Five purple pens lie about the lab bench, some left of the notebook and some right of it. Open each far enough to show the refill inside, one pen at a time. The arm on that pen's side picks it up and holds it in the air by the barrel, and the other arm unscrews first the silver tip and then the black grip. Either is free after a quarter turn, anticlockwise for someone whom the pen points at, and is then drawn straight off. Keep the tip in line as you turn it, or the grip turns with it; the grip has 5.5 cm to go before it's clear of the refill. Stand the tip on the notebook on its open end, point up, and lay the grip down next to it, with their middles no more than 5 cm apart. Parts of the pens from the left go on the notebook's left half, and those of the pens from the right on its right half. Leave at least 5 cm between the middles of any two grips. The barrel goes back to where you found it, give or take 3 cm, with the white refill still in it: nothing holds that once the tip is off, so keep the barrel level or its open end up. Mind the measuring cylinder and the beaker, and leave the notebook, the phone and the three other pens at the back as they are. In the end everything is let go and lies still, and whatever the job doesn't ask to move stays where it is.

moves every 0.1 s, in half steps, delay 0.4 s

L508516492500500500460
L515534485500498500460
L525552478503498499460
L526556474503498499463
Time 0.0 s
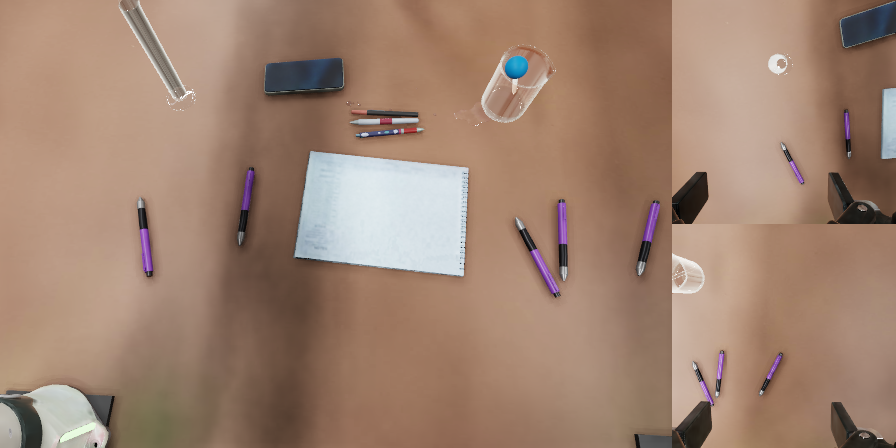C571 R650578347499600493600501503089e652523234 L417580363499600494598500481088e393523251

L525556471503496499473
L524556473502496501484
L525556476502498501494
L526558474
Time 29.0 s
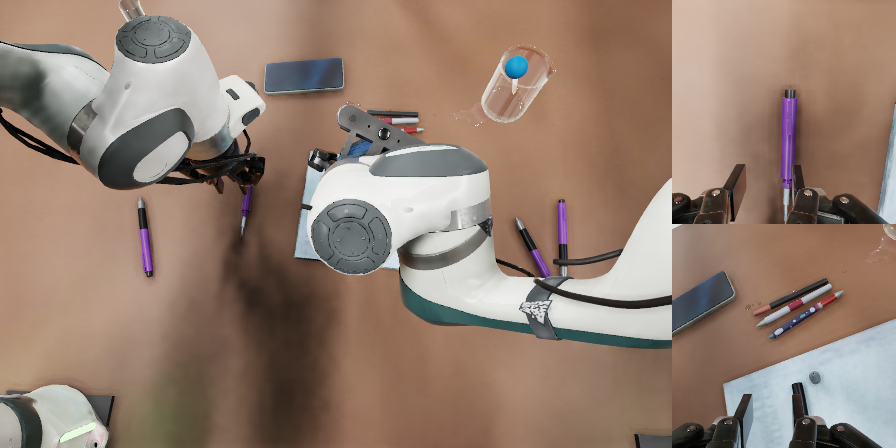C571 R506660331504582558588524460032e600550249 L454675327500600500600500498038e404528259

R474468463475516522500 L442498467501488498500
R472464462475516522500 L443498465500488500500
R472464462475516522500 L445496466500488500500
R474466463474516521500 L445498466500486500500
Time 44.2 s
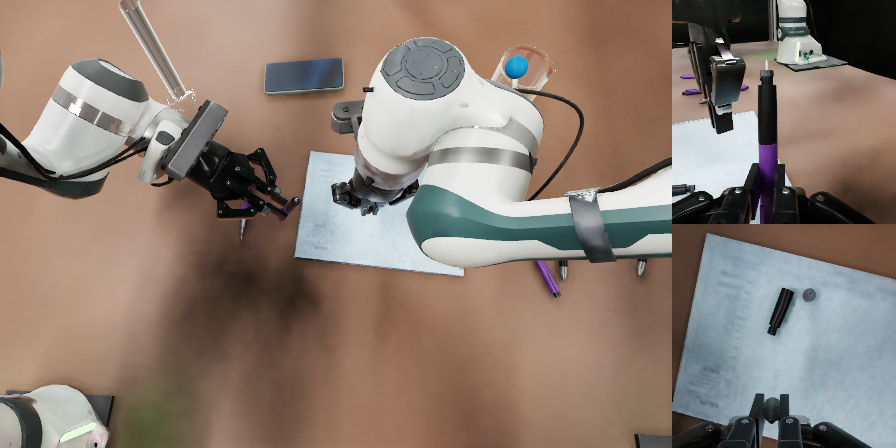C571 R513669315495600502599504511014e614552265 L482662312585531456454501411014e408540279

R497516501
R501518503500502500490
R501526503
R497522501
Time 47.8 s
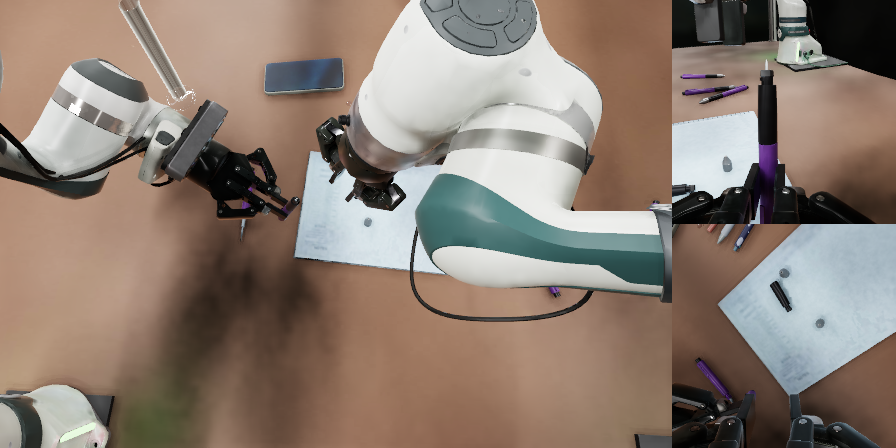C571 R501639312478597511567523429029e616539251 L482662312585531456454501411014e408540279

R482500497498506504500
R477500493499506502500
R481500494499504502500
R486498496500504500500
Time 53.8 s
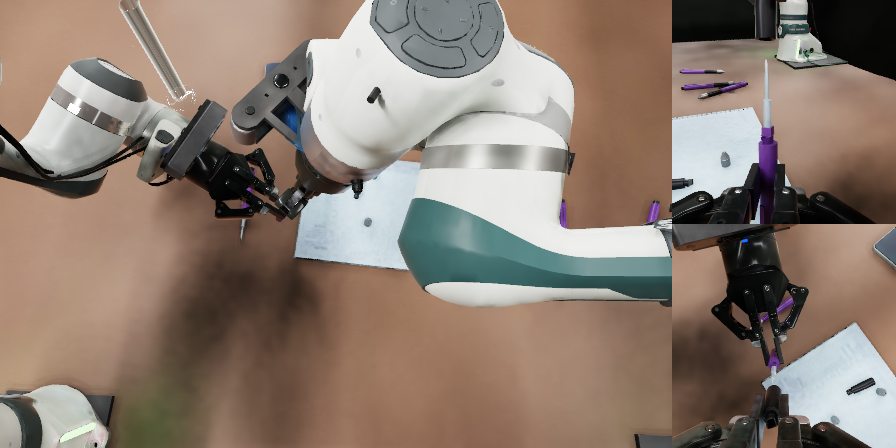C571 R491632308475595516564504577013e616542256 L480663312584533456455497411014e408539278

R520546510516534498490 L464504493490484535490
R516546509518534499490 L462504493490484535490
R510548506520532500490 L463502495492484534490
R511548509517532501490 L464502493492482534490
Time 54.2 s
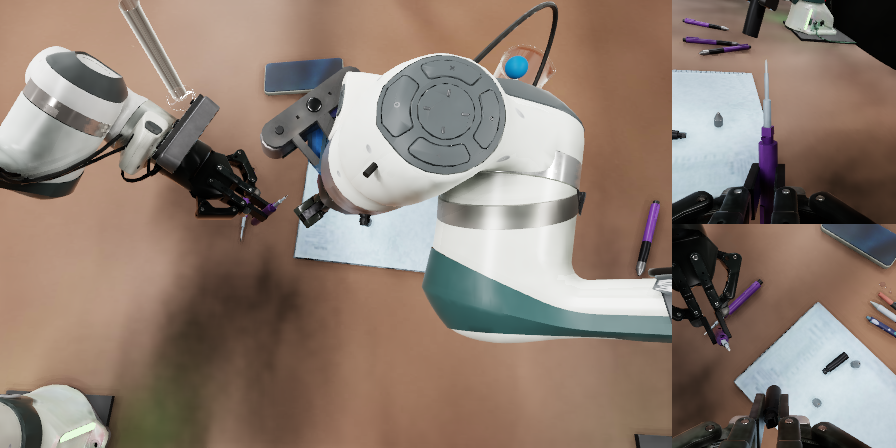C571 R499639309483594528579496561013e616539251 L472663311578548459465480409014e405533270

R510548513518532503490 L462504493492480534490
R508548512520530504490 L462502493495480533490
R505548509523530503490 L462504493495478533490
R506548507522530505490 L462504493495478533490
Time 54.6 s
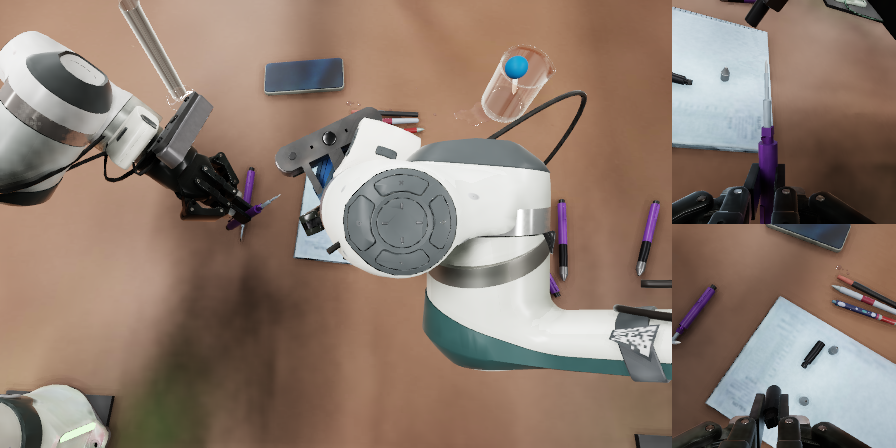C571 R503649310493590543592489539013e611541248 L464664311568564464483466407014e402528261

R505546509521530507490 L463504495498478532490
R505546509523528507490 L463502495498476532490
R503548508523526507490 L462502493498474530490
R501550503525526508490 L461502494500474530490
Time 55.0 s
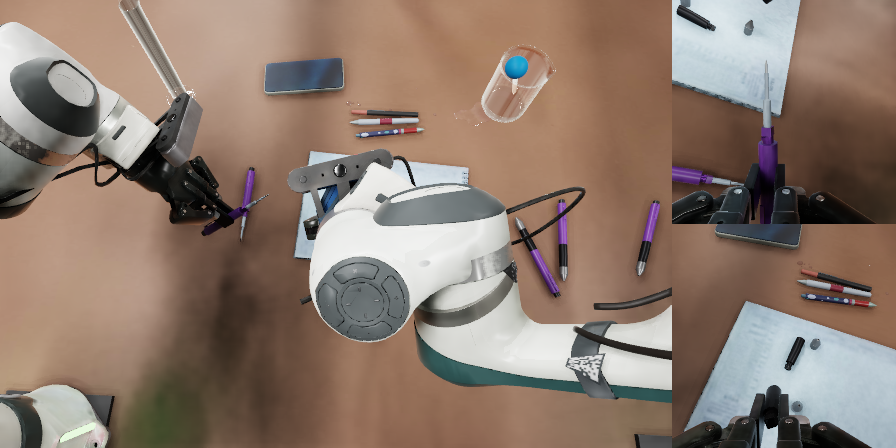C571 R505659312502583555598487515013e604545247 L457665310557577470507460409014e399524253

R503548503525526508490 L461504494500474530490
R501548503525524508490 L464502493503474529490
R495544496517514507490 L463502495504474528490
R494542493509506504490 L459502494505472528490
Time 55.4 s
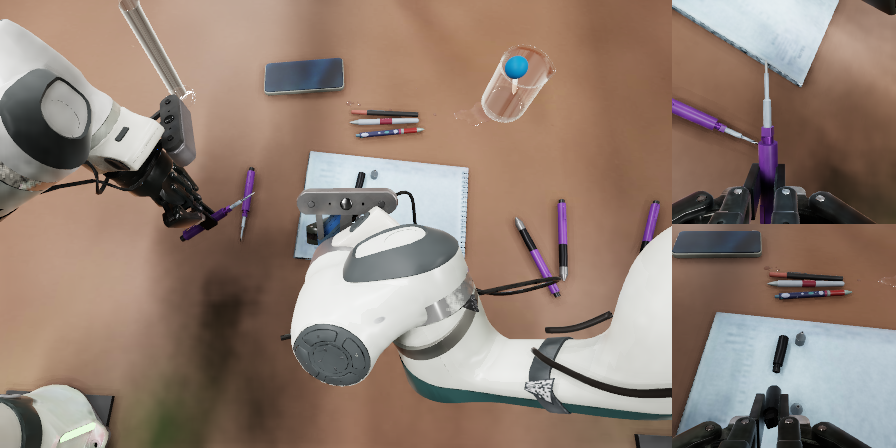C571 R507669312511574566599492493013e596552245 L449666309543587478532462413014e395522246

R495532496 L458502496505472528490
R494528498 L460502496506472526490
R493522495 L460502496509470525490
R493526495 L460502496509470525490
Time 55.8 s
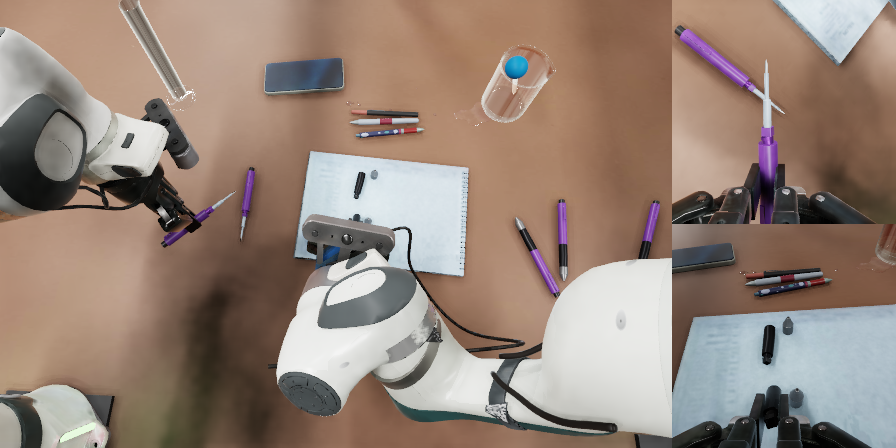C571 R508678312517565574598499478013e588560242 L442667308528595485555472422014e392521240

R495526496 L461504494511470524490
R496522498 L462504497510470524490
R499516502497500501514 L462506497507466514490
R498514504497500501512 L464506498502464505490
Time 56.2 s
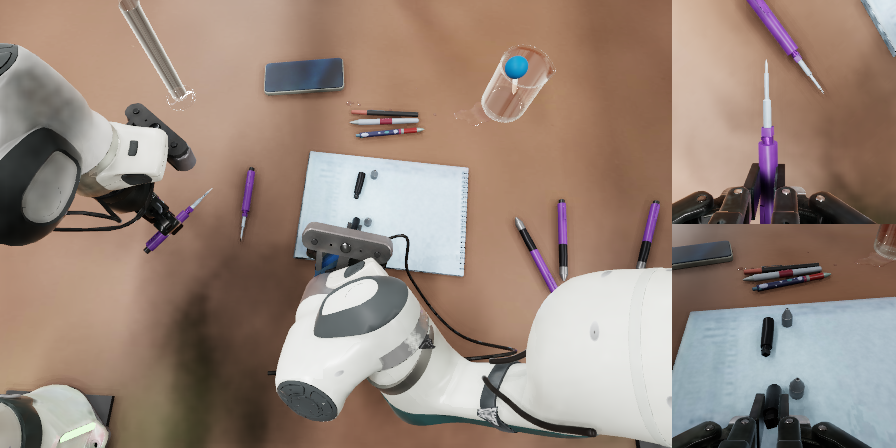C571 R508681311518563575597499477013e587562242 L433667307512599494575487435014e391520235

R499514502497500501512 L462508497503462499490
R497504501 L466512494503462499490
R496476498 L470516494502462501490
R500456500 L472518495500462500490
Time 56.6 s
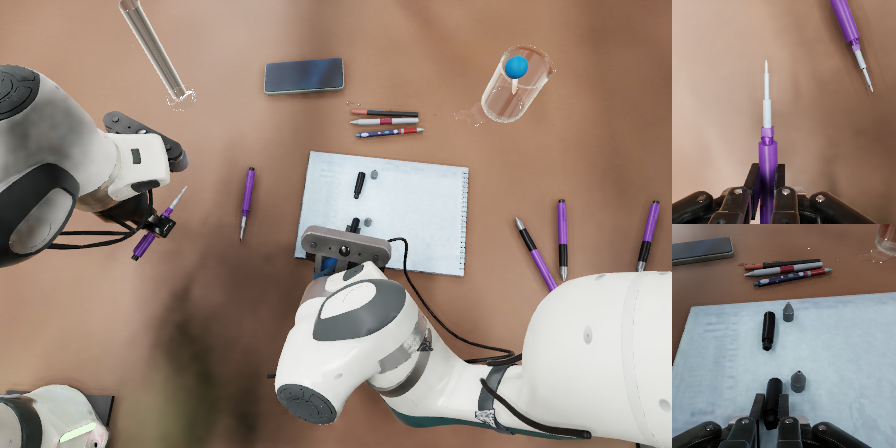C571 R508683310518564575597500477017e586563242 L426669307500600499590500455014e391520231

R504436500496500498513 L478520500500466500490
R509432495493498497513 L485524500501470498490
R510440498492498499512 L491522501502476501490
R531452493488496497500 L494526500502472501490
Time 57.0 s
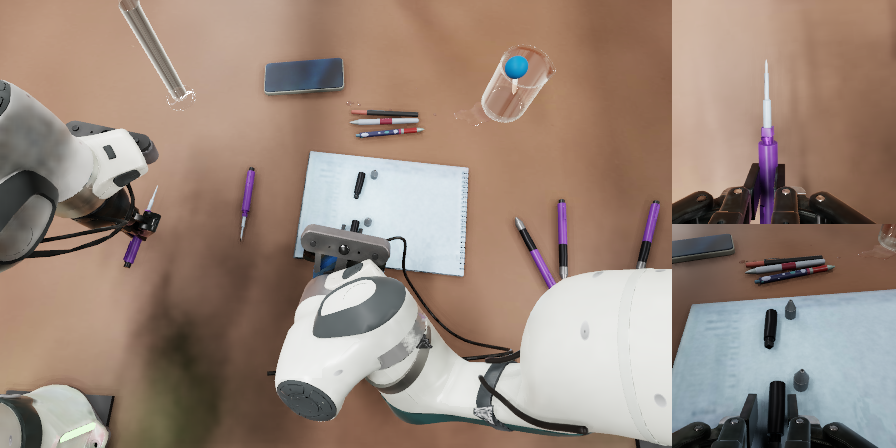C571 R507682311517564575597500478025e587562242 L419671306500600499599500483014e391520231

R550462489480492496500 L496530500502466501490
R541474491486494498500 L498522499503480499490
R545486491486494498500 L500524500502486501490
R555506482483492495500 L500526500500480500490
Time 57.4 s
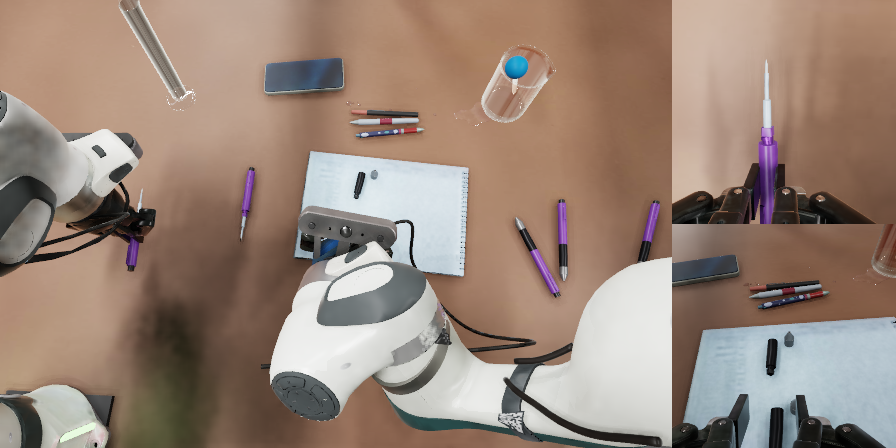C571 R508668311517567572598498479038e593554241 L416676305500600499600500505014e392521236

R572506483476490496500 L500536500500486500490
R576498489477490499500 L501536503
R571508482477490499500 L501522503
R567512480479490498500 L501516503
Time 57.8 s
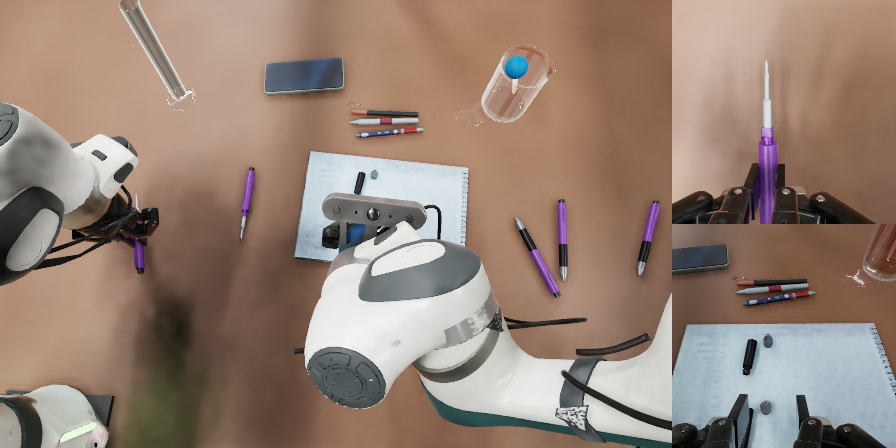C571 R517664309516574565599493484039e602544241 L415681305500600500597500522014e394522242

R570508484478488500500 L500506504502500501514
R572506485478488500500 L499504502500500500514
R571508482477488499500 L500500500501500498514
R568508483477488499500 L500498500501500498507
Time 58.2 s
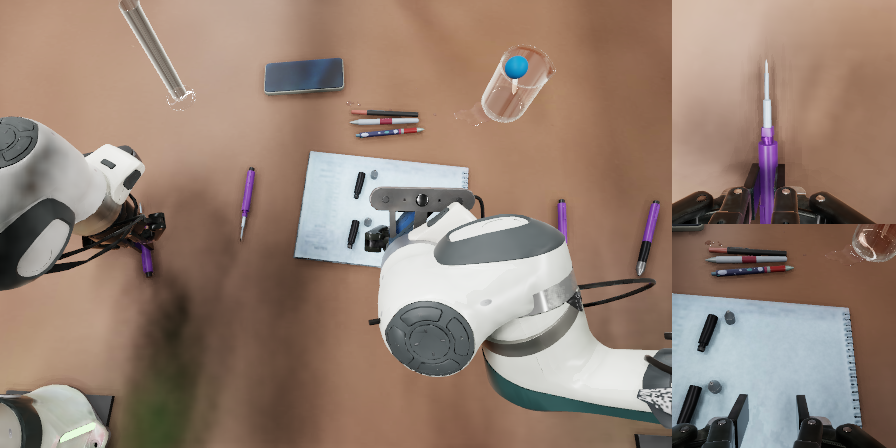C571 R532665306513583554599489493039e612536241 L415687305500600499597500526014e395524251

R566508482478488500500 L500480500
R570508484480488502500 L501462498
R566506482480490502500 L499438497
R562506483480490502500 L500428496
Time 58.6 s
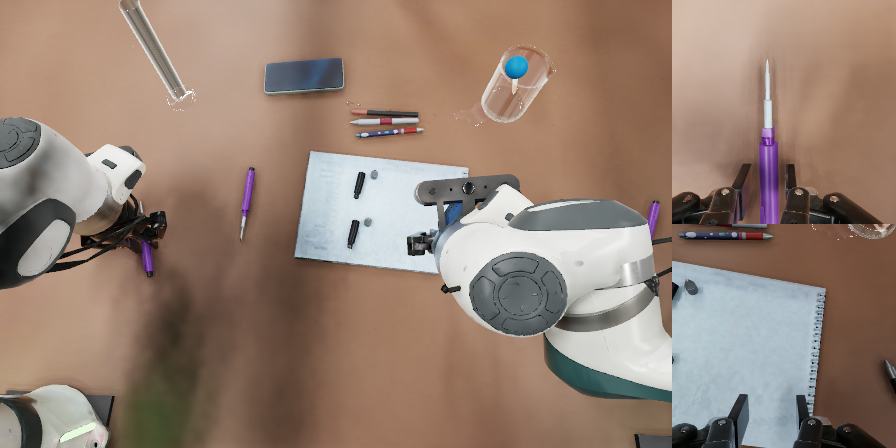C571 R546667303510591541599488503039e622531240 L415687305500600499596500526028e395524251

R540504488487492501500 L500448496
R537504490488492502500 L500450496
R544506488487492501500 L499444497
R548504490486492503500 L500436500
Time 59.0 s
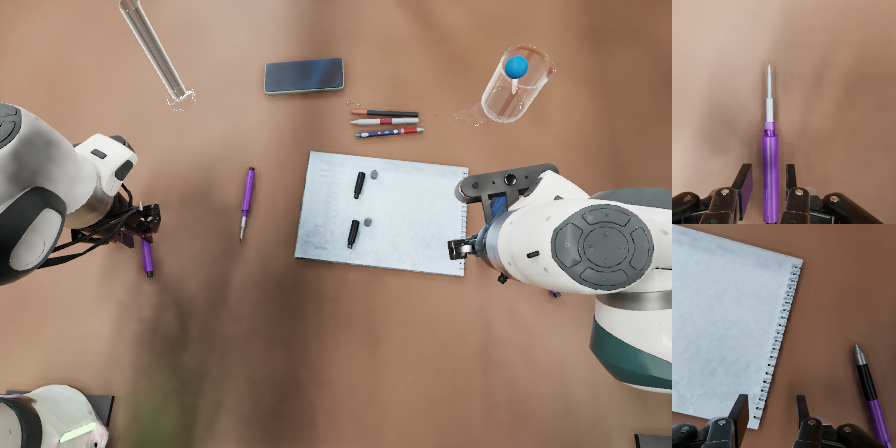C571 R560669301506596528599489513039e630527237 L415679306500600500596500527028e394521241

R551502487486490503500 L500464496
R558506481481488503500
R565506486481488505500 L500508500
R552504489485490505500
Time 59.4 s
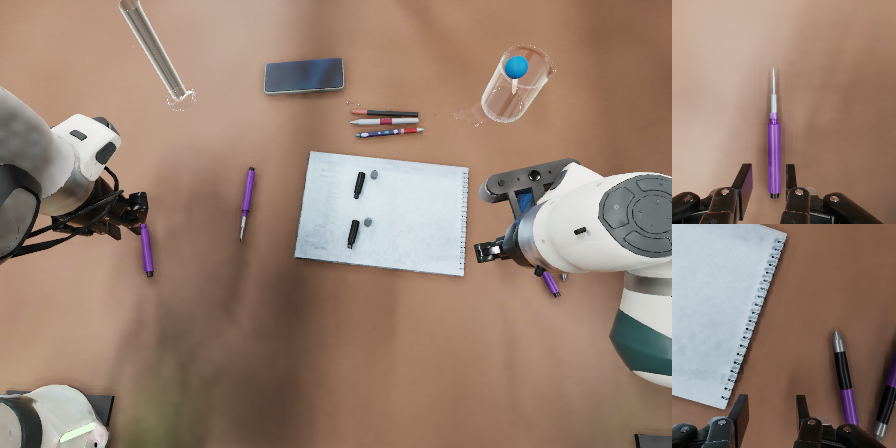C571 R569670299505598519598491520039e634525235 L415667306500600500596500527028e391520226

R538504488488492503500
R521502491493496501500
R519500495496498500500
R520500493
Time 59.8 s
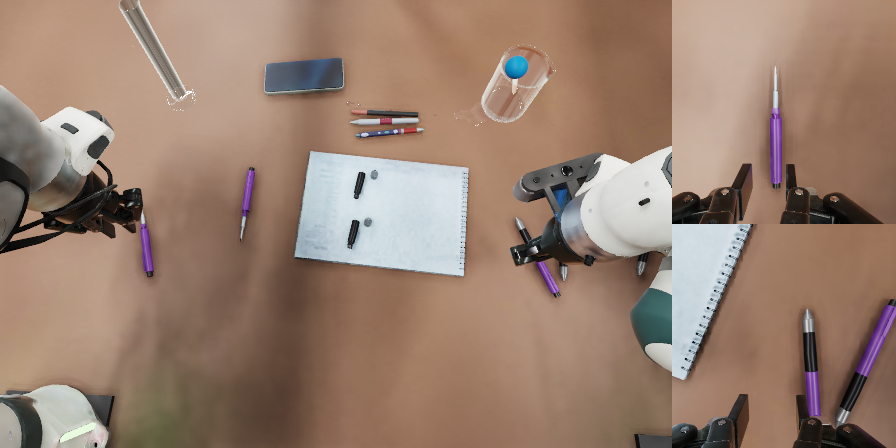C571 R581671297502600508596496528039e637524232 L415665305500600500596500526028e390521221

R524500495497498501500
R520500498
R514502497497498501500
R515502495
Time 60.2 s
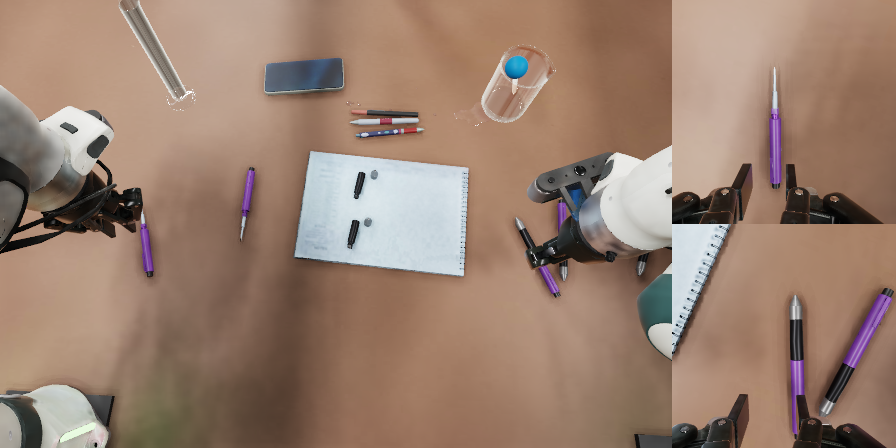C571 R585672295501600503595498531039e639523231 L415664305500600500596500526028e390521221

R517500496497500501500
R519500497
R510500498
hold
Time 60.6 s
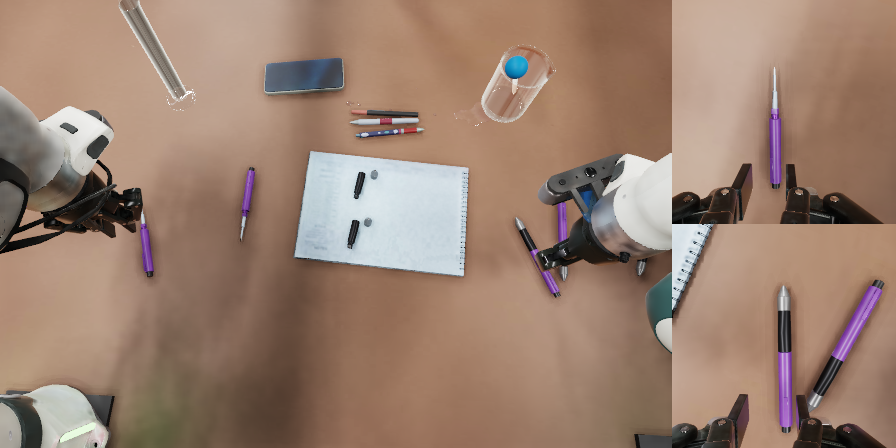C571 R589672294500600501594499533039e640523230 L415665305500600500596500526028e390521221

hold
hold
R499514502499498502491
R500530506499498502491
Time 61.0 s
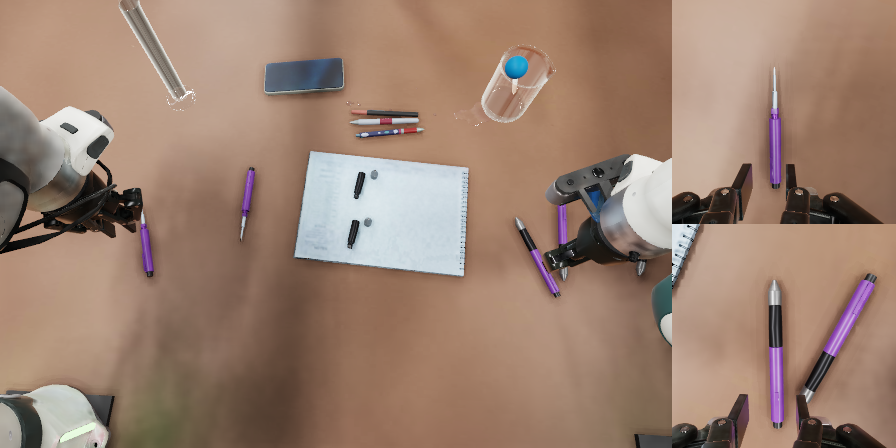C571 R591673294500600500594500533039e640523229 L415665305500600500596500526028e390521221

R498544510499500502493
R499548513
R498540510
R500536506
R498528504
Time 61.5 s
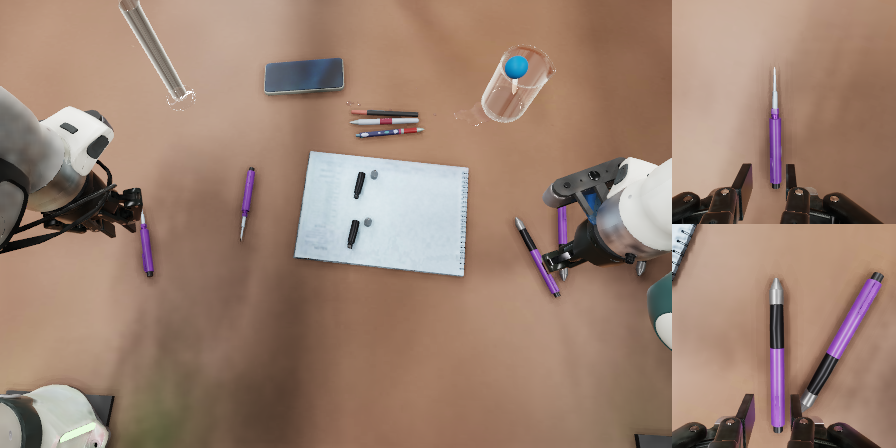C571 R591676294499600500594501534030e639523233 L415665305500600500596500526028e390521220

R499524502
R499518502 L522496500500506500500
R500514504 L540492502501512498500
R498508504501500498470 L564488503502520496500
